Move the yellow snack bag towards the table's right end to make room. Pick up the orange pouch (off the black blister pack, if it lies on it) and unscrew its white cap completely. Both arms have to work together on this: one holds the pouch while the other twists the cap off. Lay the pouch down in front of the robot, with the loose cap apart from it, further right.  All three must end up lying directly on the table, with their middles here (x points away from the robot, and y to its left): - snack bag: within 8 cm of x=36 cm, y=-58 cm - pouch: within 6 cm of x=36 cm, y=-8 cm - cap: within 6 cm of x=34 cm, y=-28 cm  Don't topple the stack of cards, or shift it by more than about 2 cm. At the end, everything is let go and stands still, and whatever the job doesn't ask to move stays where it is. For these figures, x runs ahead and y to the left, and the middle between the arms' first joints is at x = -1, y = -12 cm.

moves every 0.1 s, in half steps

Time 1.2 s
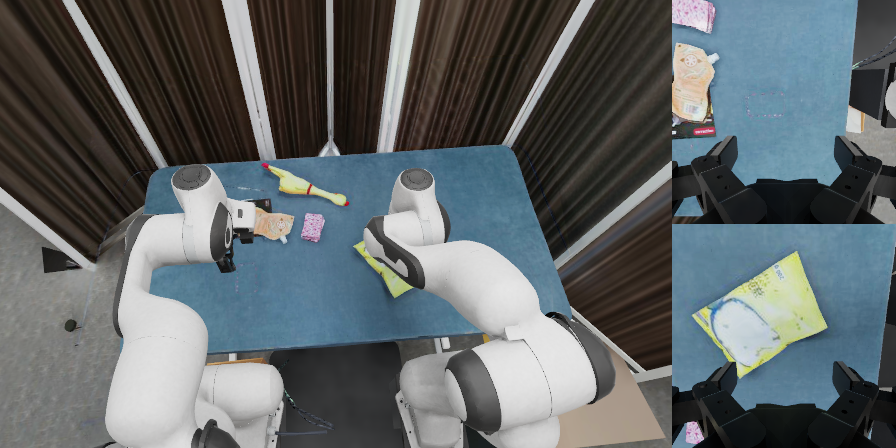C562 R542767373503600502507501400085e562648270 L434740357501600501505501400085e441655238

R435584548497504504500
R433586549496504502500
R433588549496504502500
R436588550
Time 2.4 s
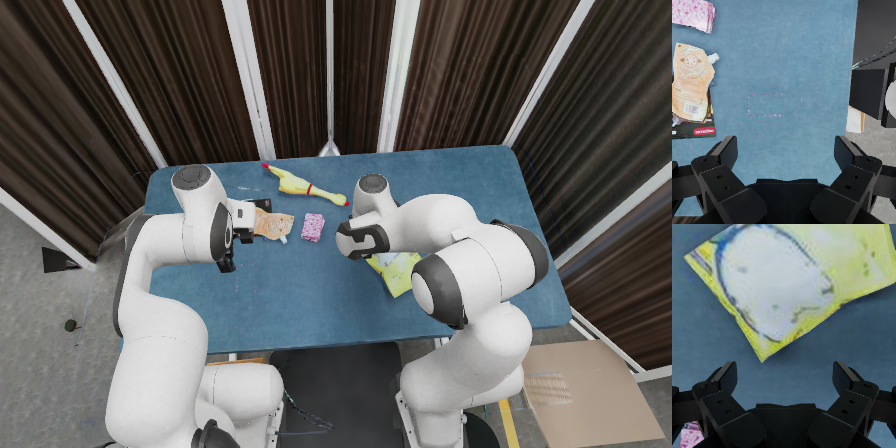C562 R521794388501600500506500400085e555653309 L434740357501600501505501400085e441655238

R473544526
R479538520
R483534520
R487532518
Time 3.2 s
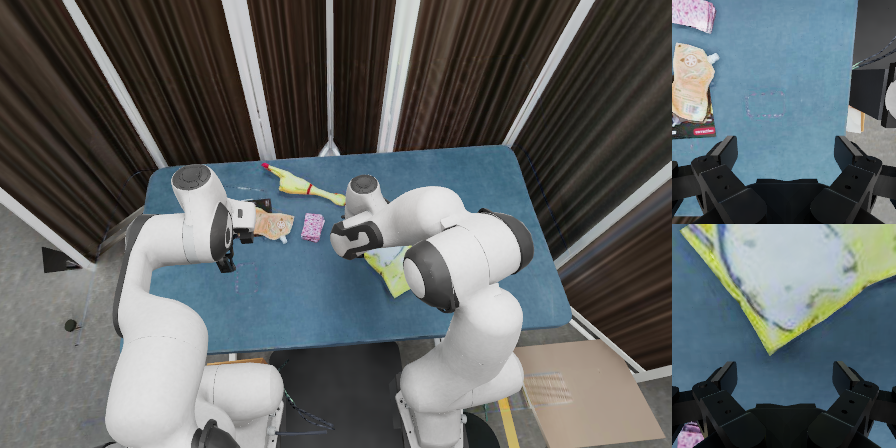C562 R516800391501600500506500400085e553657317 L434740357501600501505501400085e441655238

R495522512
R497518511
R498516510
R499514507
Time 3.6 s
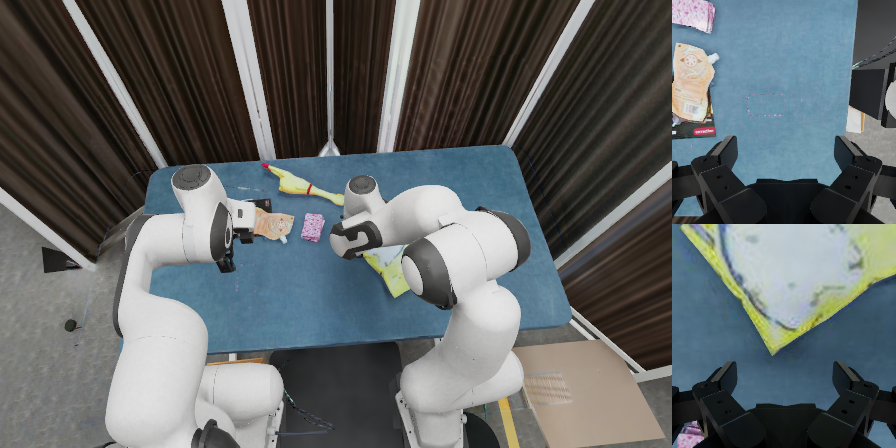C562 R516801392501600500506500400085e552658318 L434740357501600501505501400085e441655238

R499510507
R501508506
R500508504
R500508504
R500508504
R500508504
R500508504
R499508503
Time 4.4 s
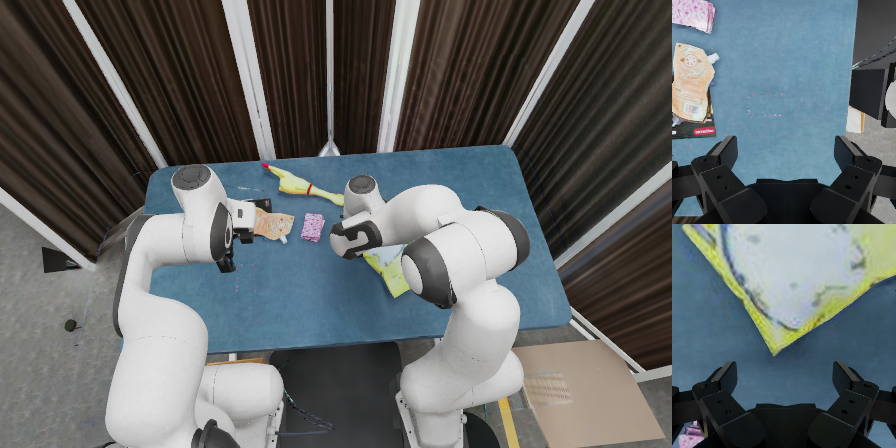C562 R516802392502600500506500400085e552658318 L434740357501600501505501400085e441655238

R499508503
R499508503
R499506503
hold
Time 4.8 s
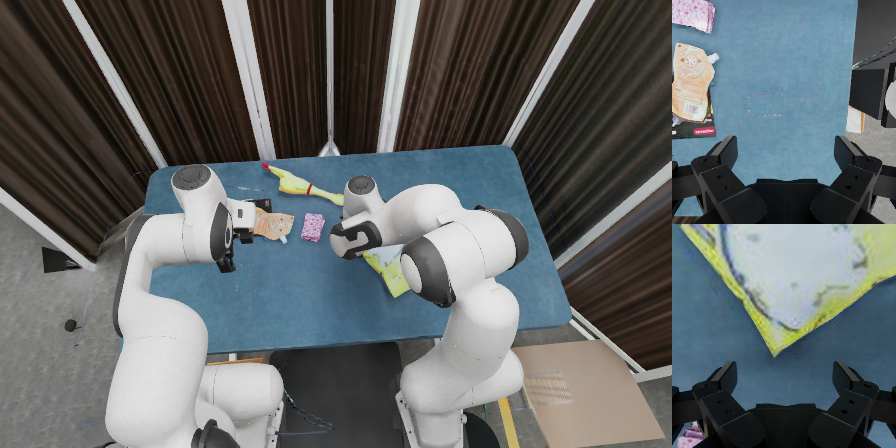C562 R516802392502600500506500400085e552659319 L434740357501600501505501400085e441655238

hold
hold
hold
R500506500
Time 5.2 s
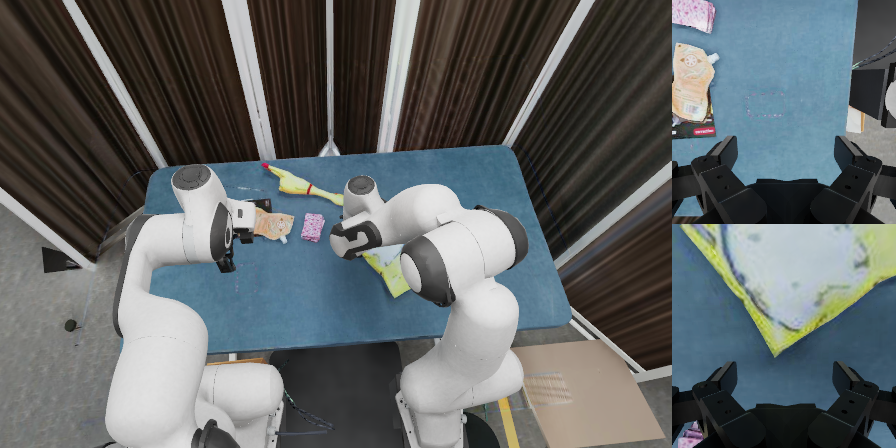C562 R515803393502600500505500400085e552659319 L434740357501600501505501400085e441655238

R502510499
R502524499
R504534498
R504544498
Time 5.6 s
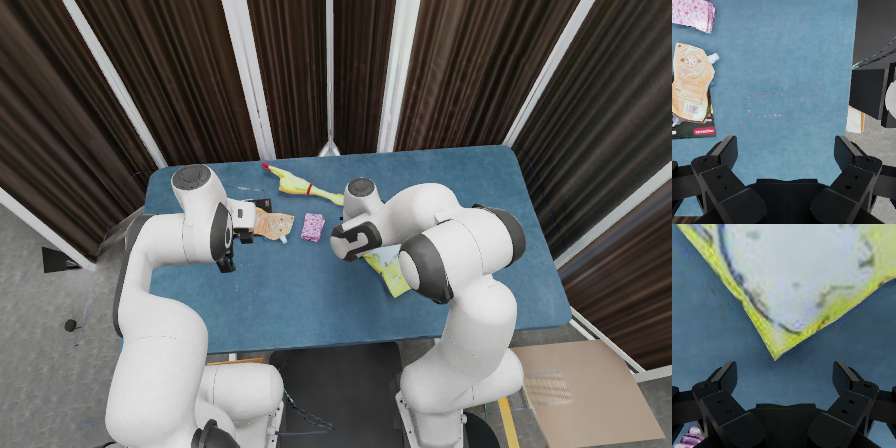C562 R516806393502600501505500400085e551660321 L434740357501600501505501400085e441655238

R504550498
R504552498
R504550498
R509542500
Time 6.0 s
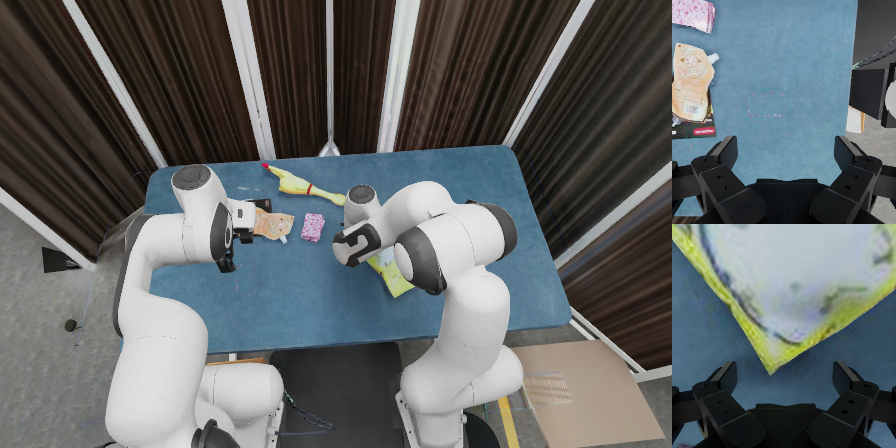C562 R517813392502600500506500400085e550663326 L434740357501600501505501400085e441655238

R516532501
R531514499
R542502498
R560490493
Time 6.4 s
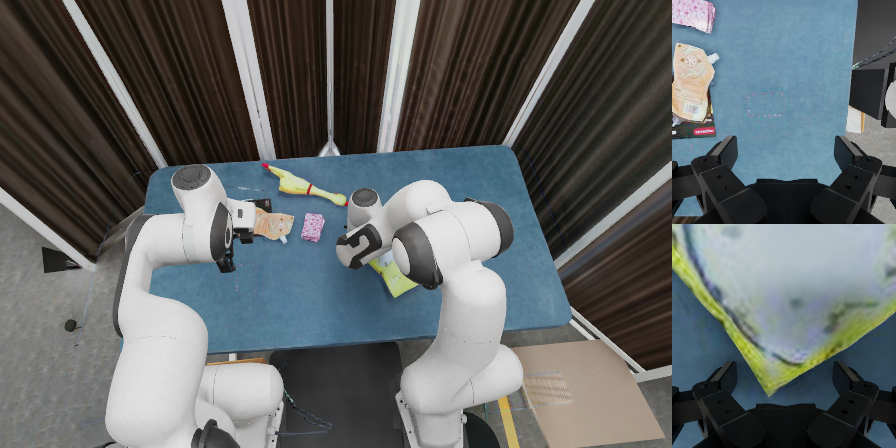C562 R520817392503600500504500400085e551665329 L434740357501600501505501400085e441655238

R575484488
R594482482
R608476477
R595472475
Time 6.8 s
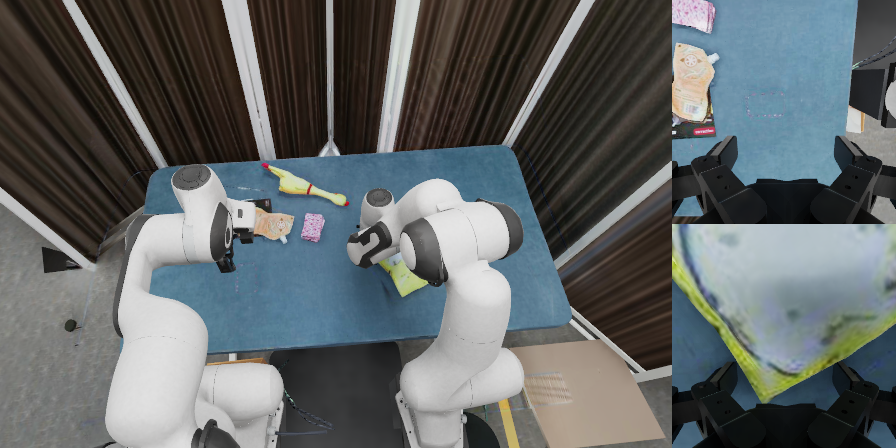C562 R530818393502600500504500400085e555665329 L434740357501600501505501400085e441655238

R600472470
R600474467
R583476470
R588474469
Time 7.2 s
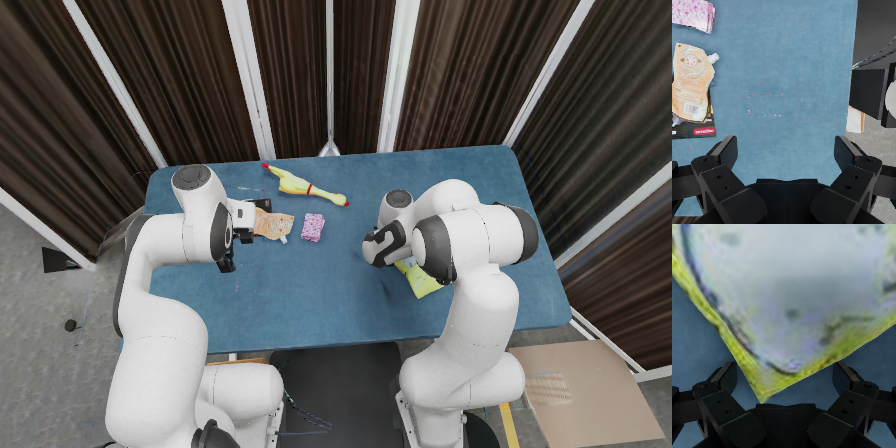C562 R543818391502600500504500400085e560663328 L434740357501600501505501400085e441655238

R592474469
R581474473
R589474471
R593474471
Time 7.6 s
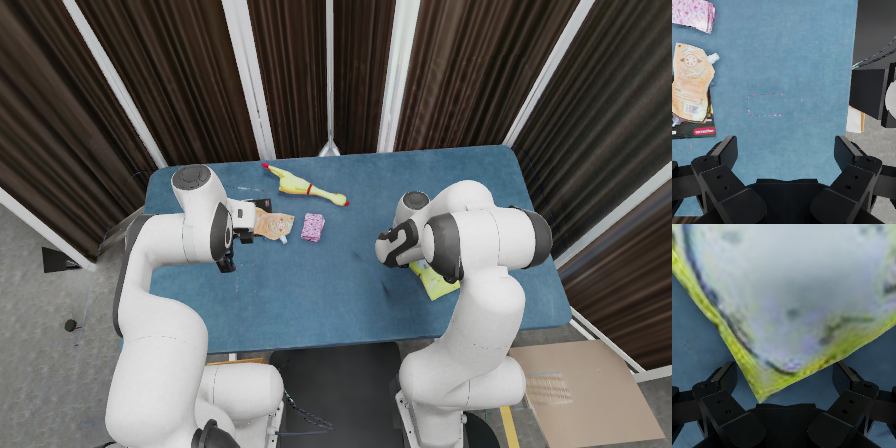C562 R555817390503600500504500400085e564662327 L434740357501600501505501400085e441655238

R580474471
R586474470
R586474470
R577474471
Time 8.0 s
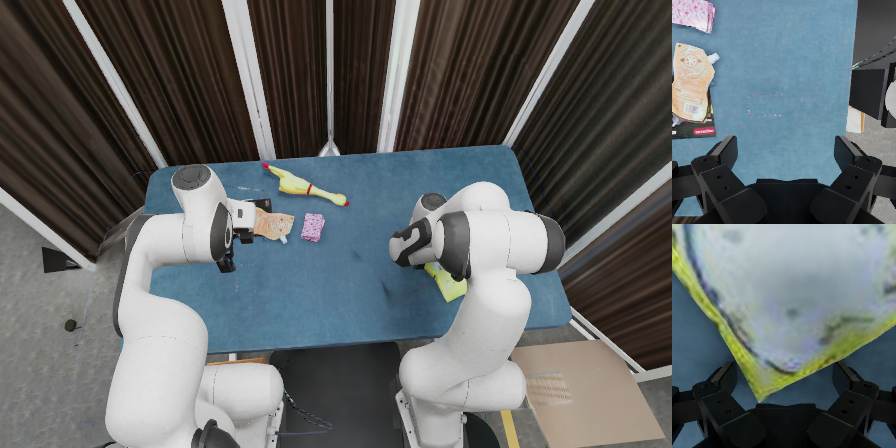C562 R567817388503600500504499400085e569662325 L434740357501600501505501400085e441655238

R573474471
R563474474
R552474475
R544474477
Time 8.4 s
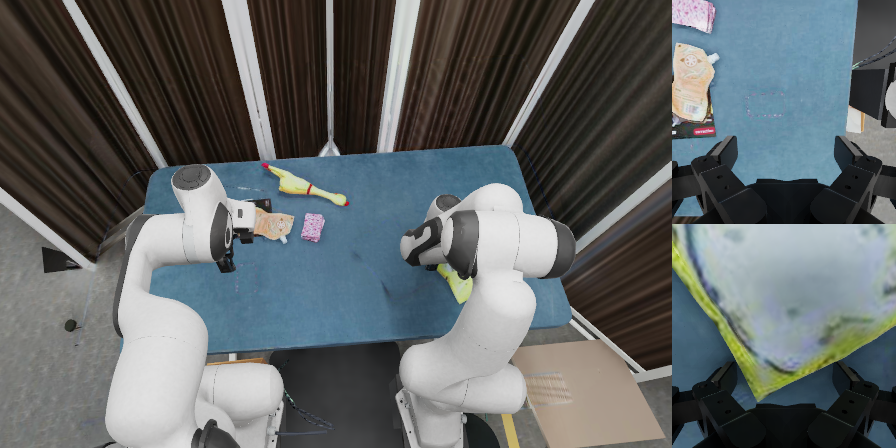C562 R576817387503600500504499400085e572662325 L434740357501600501505501400085e441655238

R535476477
R529476478
R525476478
R525476478
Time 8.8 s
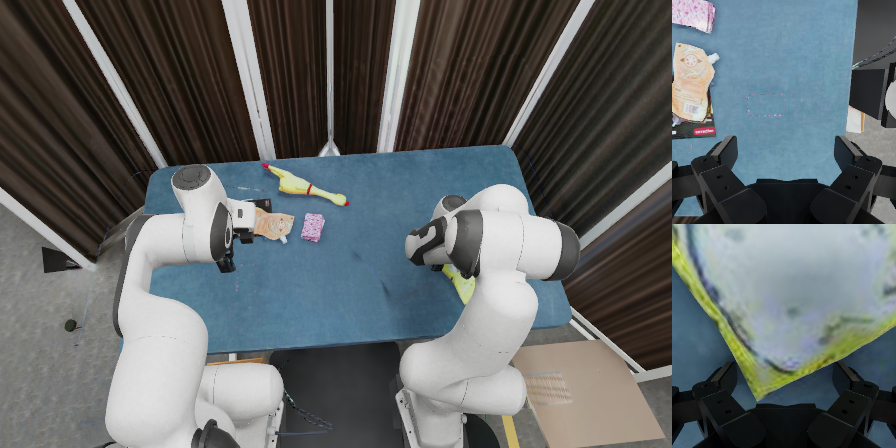C562 R579817387503600500505499400085e574662324 L434740357501600501505501400085e441655238

R525476478
R526476477
R523476479
R517476480
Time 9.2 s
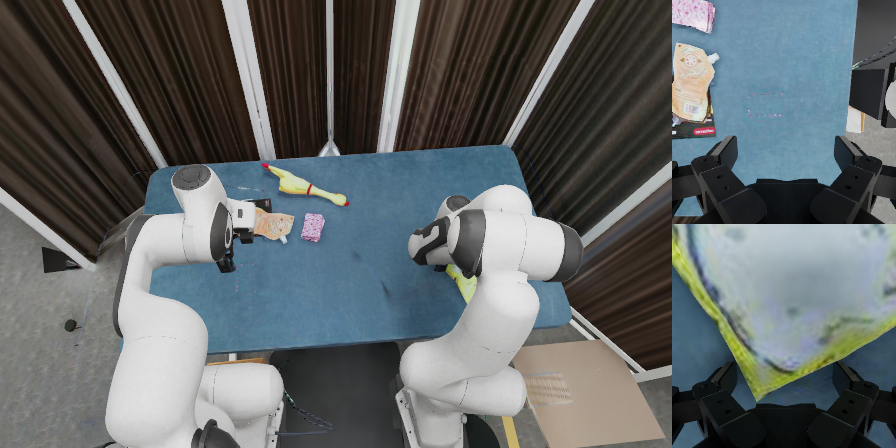C562 R582817386503600500505499400085e575662324 L434740357501600501505501400085e441655238

R510476481
R508476480
R506476481
R504476482
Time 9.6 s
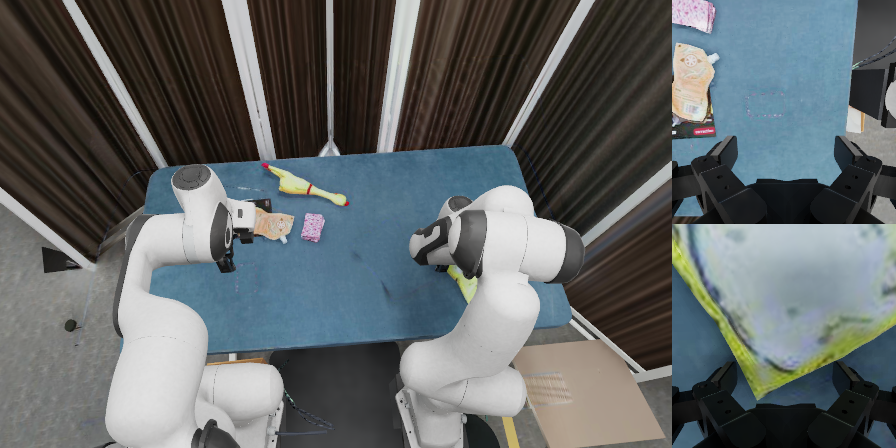C562 R583817385503600500505499400085e575661323 L434740357501600501505501400085e441655238

R503478485
R501482486
R502482487
R502484487
R502484487
R501484488
R501484488
R501484488
R501484488
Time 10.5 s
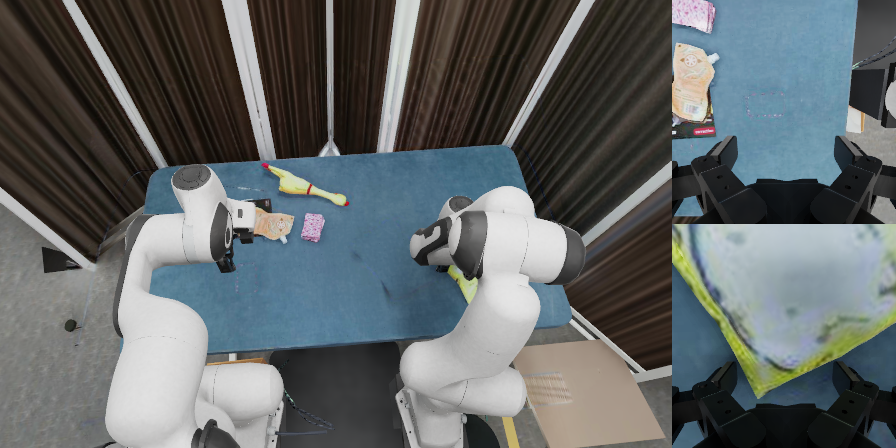C562 R583816385503600500505500400085e575661322 L434740357501600501505501400085e441655238

R501484488
R501484488
R500488491
R499492494
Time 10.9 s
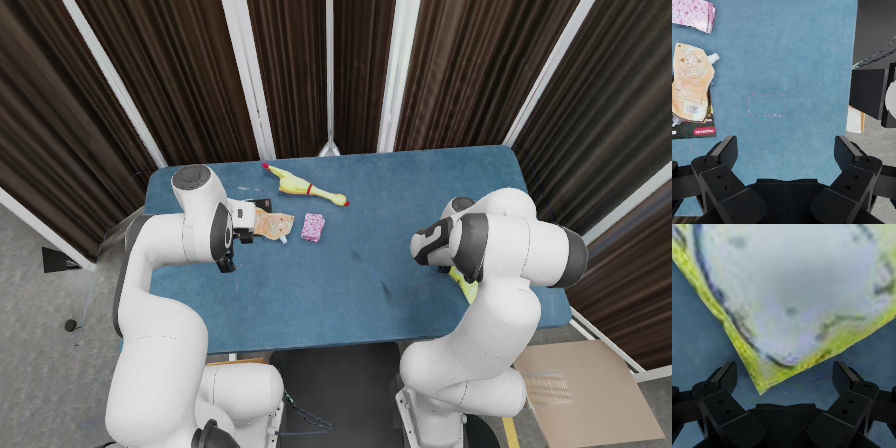C562 R584814384502600500505500400085e575659321 L434740357501600501505501400085e441655238

R496496497
R496500500
R496502500
R494502501
R494502501
R495502503
R495502503
R496502502
R496500502
R496500502
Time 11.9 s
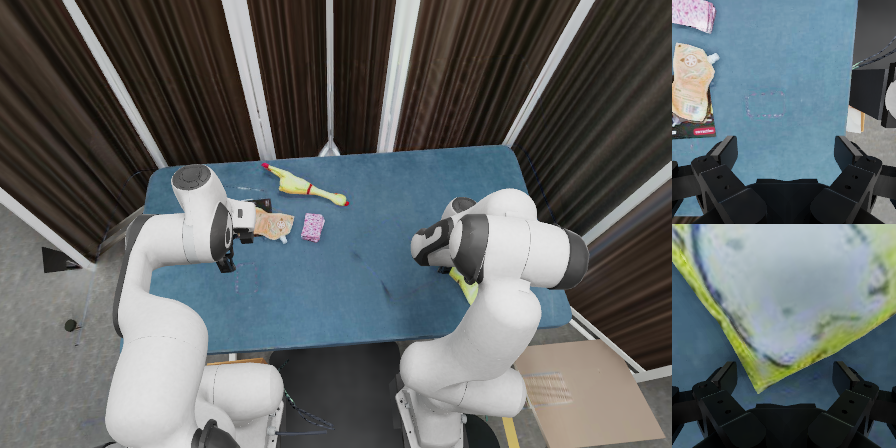C562 R584814383502600500505500400085e574659320 L434740357501600501505501400085e441655238

R490492503 L498504501495496496475
R484484504 L495510503490490489475
R463464506501502502500 L490518503483482480477
R443448507499506503500 L488526507473474471492
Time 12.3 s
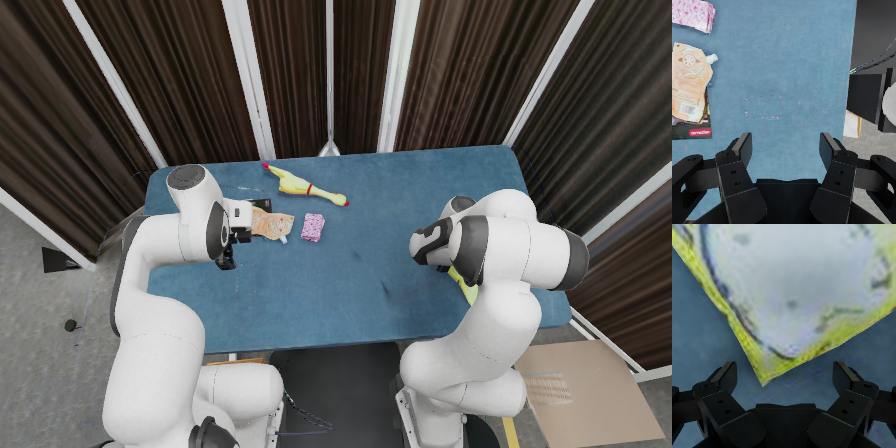C562 R582812385502600502505502400085e573658318 L434741356505600499509498400060e440654240

R449454502 L489522508476478476500
R437450501497512499500 L489522513474478477500
R429450503497518499500 L491520514474478477500
R419452504496522500500 L493518513476478476500
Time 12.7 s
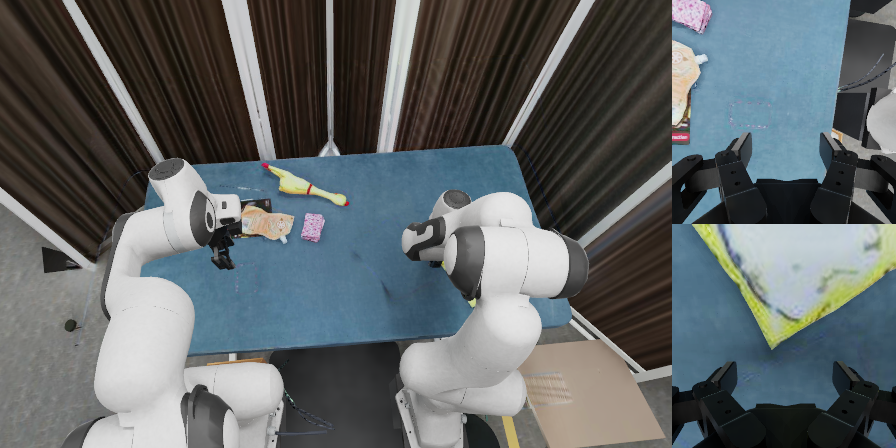C562 R574805386501600503501503400085e570655313 L432744357517598490518487403060e439651248

R408450506496524500500 L490518512475476475500
R404450507496526500500 L489520510475476475500
R405450509496528500500 L489520510474476476500
R402460511496528500460 L489520510474476476500
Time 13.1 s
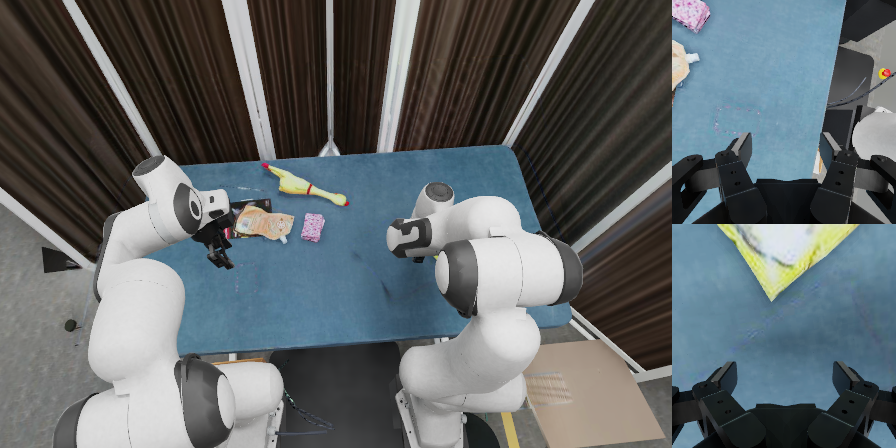C562 R561798387501600502490502401084e565652308 L430747357529594483526475407060e437649257

R401468514497530499460 L490520512473476474500
R400476516497530499462 L491518514475476475500
R398488517496530500478 L490518515475476475500
R397496518496530500494 L489518513475476475500
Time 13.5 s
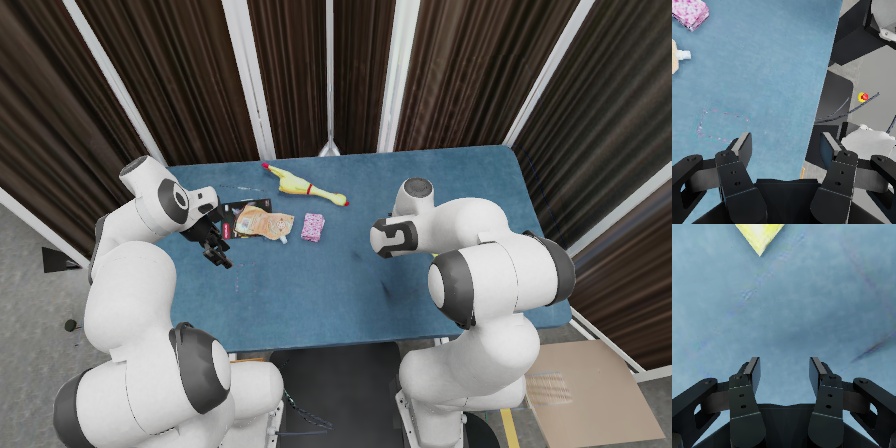C562 R547795388501600503477503403045e561651305 L429750358541588478533463413060e435647266

R398504520495530498500 L489518513475478475500
R394510522495530498500 L489518513473478474500
R393516525495530498500 L489520513473478474500
R393524529495530498500 L490520515474478473500
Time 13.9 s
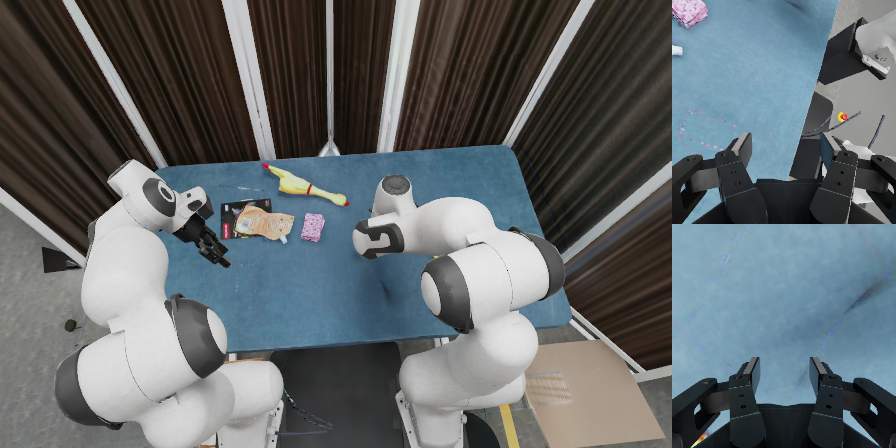C562 R532792389500600503463503407045e558652306 L428752358554580474536450421060e433647275

R394528531494530497500 L488520515475476475500
R394532531494528497500 L488518515475476475500
R395532533494528497500 L487516514475476475500
R395532533494528497500 L490512512475478475500
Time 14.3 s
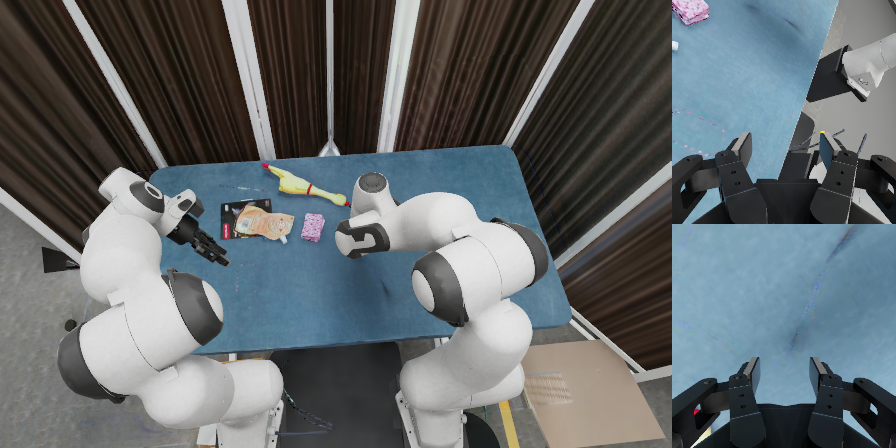C562 R518793391499600502451502413045e555654310 L426755359565571473538439431060e430648285

R395532533494528497500 L493510513475478475500
R395532533494528494500 L493508513474478473500
R394532531494528494500 L493506513474476473500
R392534532494530494500 L493506513474476473500
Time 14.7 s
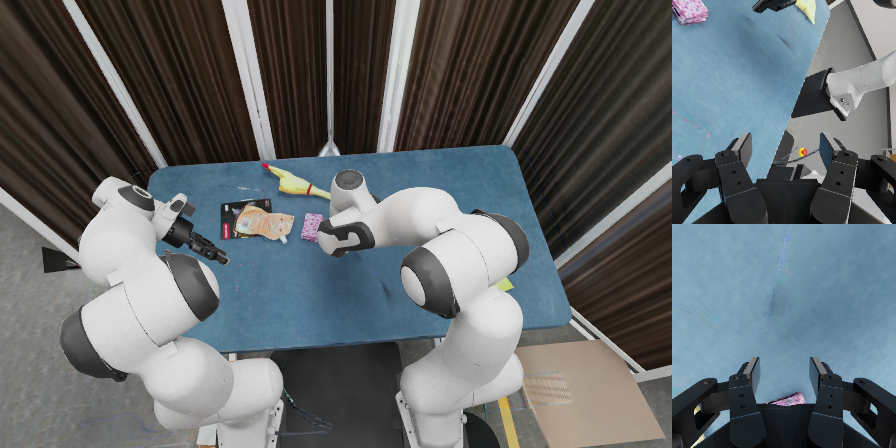C562 R503794393499600501439500420045e550657315 L426756360576560474537427442060e427650292

R395534533494530494500 L493506513477476474500
R396534534496528493500 L495504512477478474500
R400536537496528493500 L495504512477478474500
R400536537498528492500 L495504512477478474500
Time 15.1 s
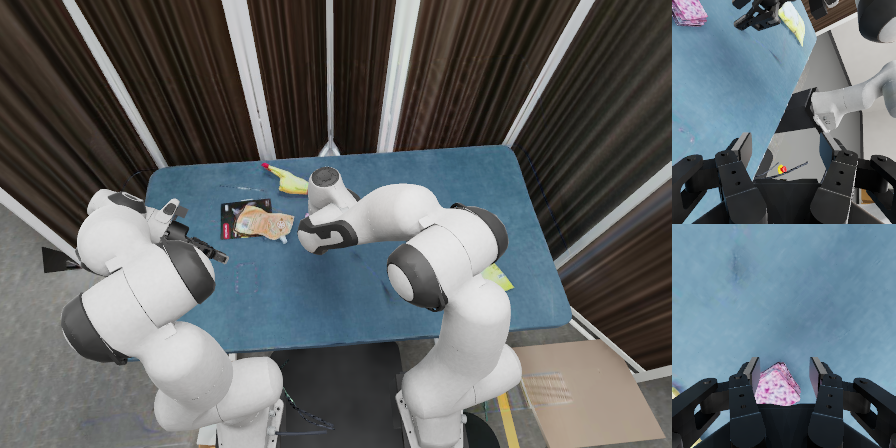C562 R488795395498600500429499429045e545661320 L425757360584548477534418453060e425653299

R399536535498530492500 L493504513475476475500
R399538535497530490500 L492504511475476475500
R399538535497530490500 L490504512476476472500
R403538535499528489500 L490504512477478474500
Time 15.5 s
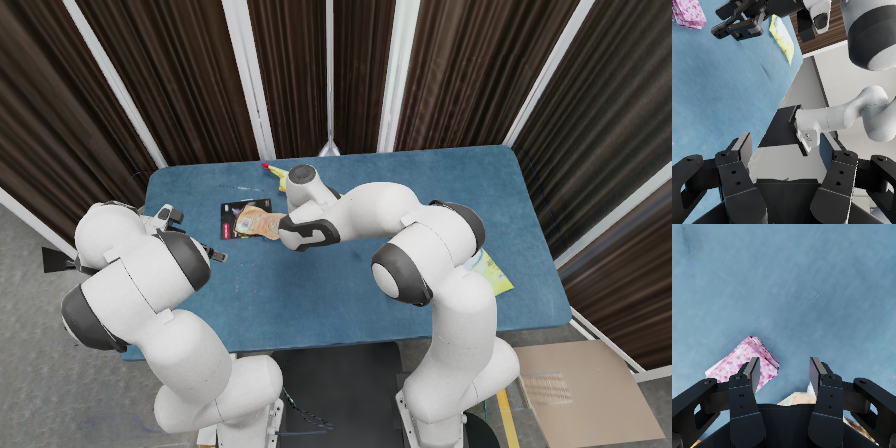C562 R473795397498600499420498440045e538665324 L425757360591536482529411466060e422655304

R412538535500524491500 L490504512478480475500
R426538532500522491500 L492504511482482478500
R442536531500518491500 L493502513483484482500
R456534528500516491500 L495500512487488484500
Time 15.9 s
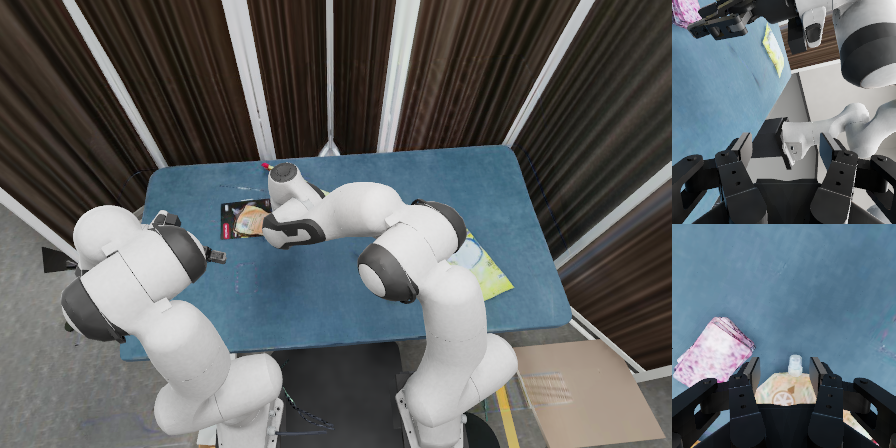C562 R462796399497600499415497448045e533670326 L425758361595527487523406475060e419658308

R463532524500514491500e449544515 L492500511486486482500
R468530521500512491500e451540510 L492500511485486481500
R468530517500512491500 L492500511485484481500
R465530511498512492500 L491502509485484481500
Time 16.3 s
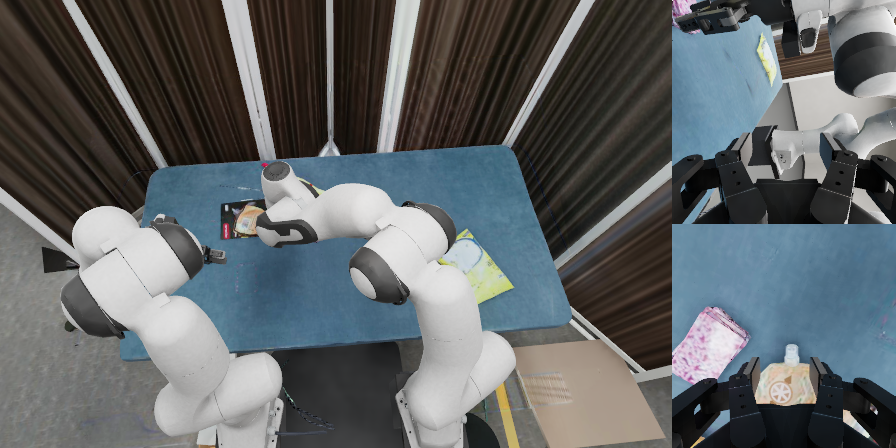C562 R459797401499600500413499451045e529672326 L425758361598520492518404481060e417659310

R469530510498512492500 L491502509486486482500
R476530510497510495500 L491504509481480476500
R484530508497508495500 L490504512475474470500
R489528508497506495500e464526501 L491506509474474468500
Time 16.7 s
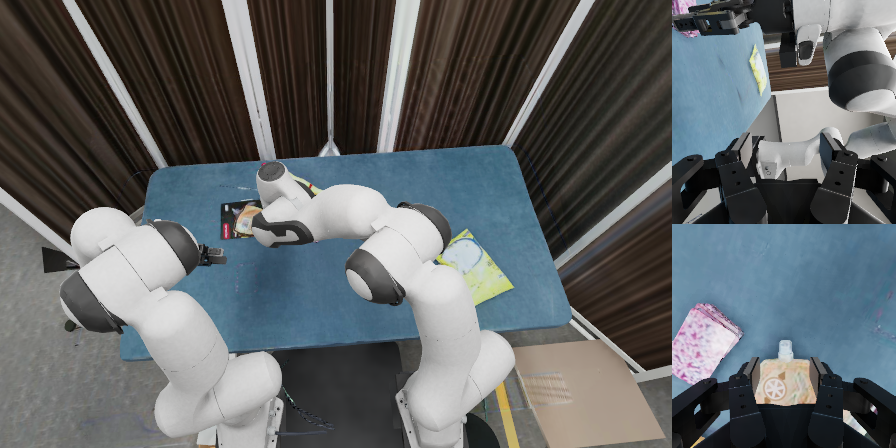C562 R457797402499600500412499452045e527673326 L424758362599511499511401490060e415661312

R490528507497506495500e463526499 L492508506475476470500
R489526506497504495500 L495506503484482479500
R487526505497502495500 L497502504490488485500
R487526505 L499498503494494492500
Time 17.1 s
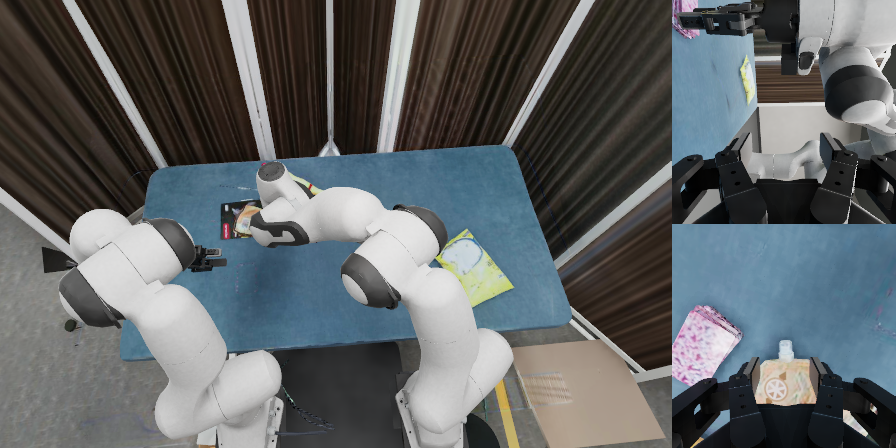C562 R457797402499600500411499454045e525673325 L423760362600503506503400498060e412664315

R489526506 L500494504496496493500
R492526506497500495500 L500494504496496493500
R492526506497500495500 L500494504496496493500
R491526505497500495500 L498494505497496495500
R491526505497500495500 L498494505497496495500
R491526505497500495500 L498494505497496495500
R491526505497500495500 L498494505497496495500
R491526505497500495500 L498494505497496495500
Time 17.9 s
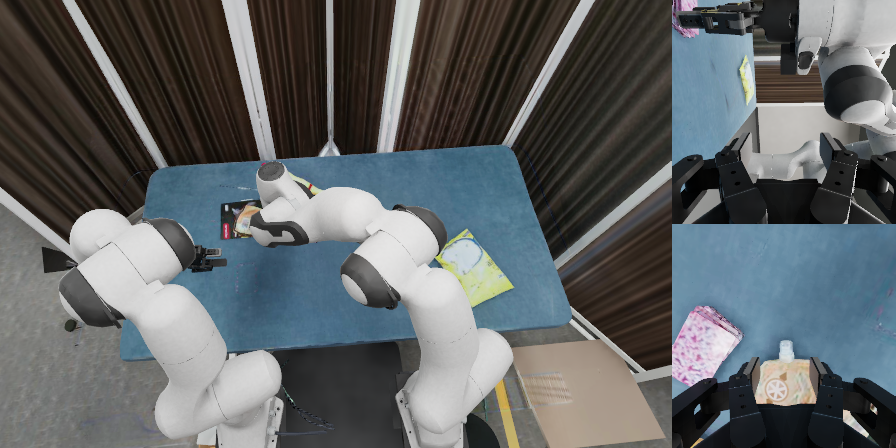C562 R457798402500600500411500454045e525674325 L423760362600503506503400499060e412664315

R489524506 L498494505497496495500
R489520506 L499496503497496495500
R492512506
R497504504
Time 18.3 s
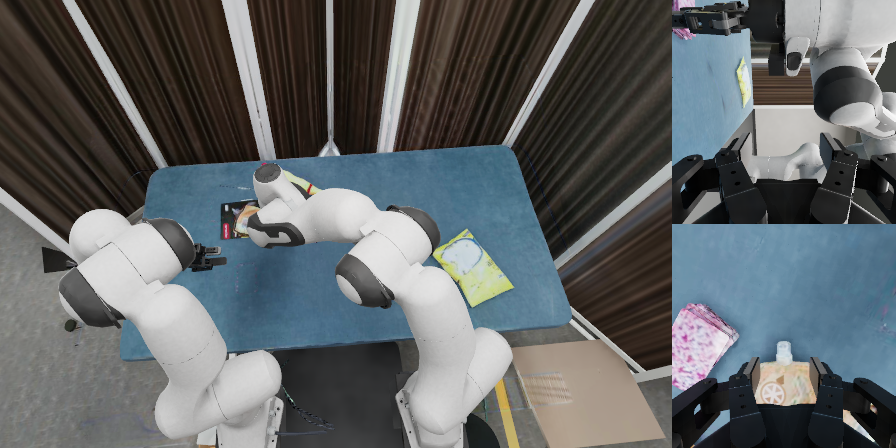C562 R456801402501600499411501454045e523676326 L423759363600501507501400500060e412664315

hold
R501496502
R500496500
R500496500
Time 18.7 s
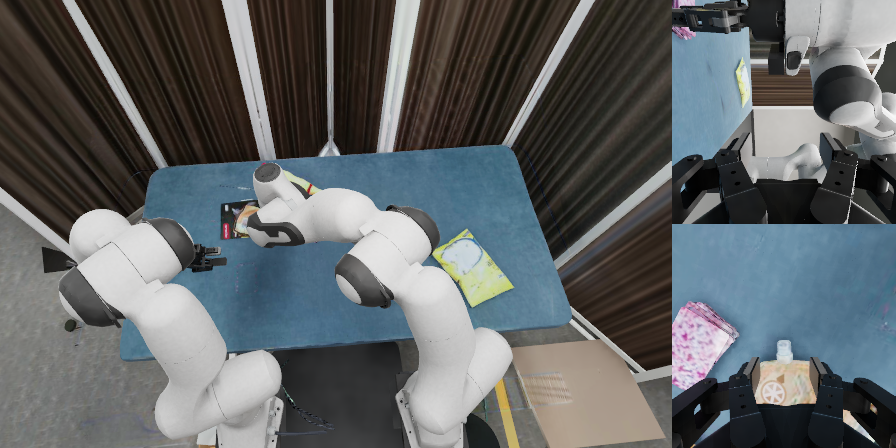C562 R455801403501600499411501454045e523677327 L423759363600500508500400500060e411665315

hold
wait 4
R502510499
R502522499
R501538497500498500500
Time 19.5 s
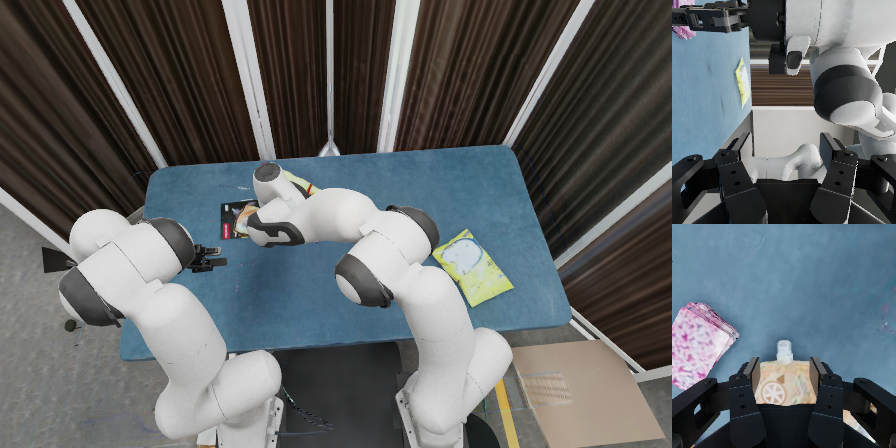C562 R456802402502600499411501454045e522677327 L423759363600500508500400500060e411665316

R501550497
R498552501
R496544505e477522503
R493536508e477520499
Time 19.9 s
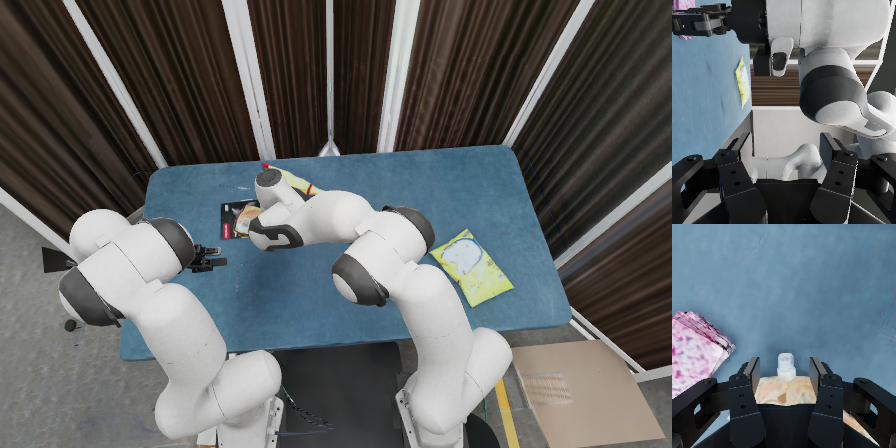C562 R457808401503600497411501455045e521680328 L423759363600500508500400500060e411665316

R493528508504496503500
R491524509505496502500
R491524509505496504500
R494522510505496504500
